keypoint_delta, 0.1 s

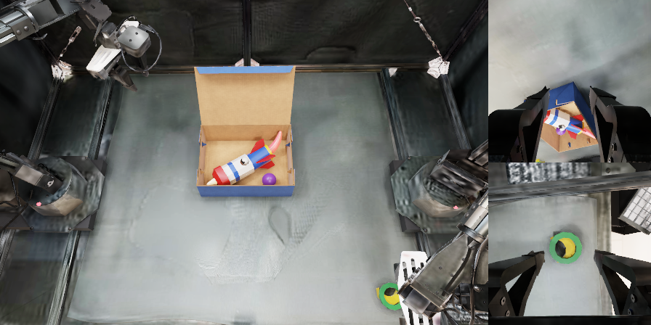R 318 746 45, 25 97 -1, -9 2 -100, 60. L -264 626 523, 31 94 -14, 44 0 90, 42. Camera 828, -2 90 43, 100 2 0

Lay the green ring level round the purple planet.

R504500491498501504504499494 L500500500498500496502500504
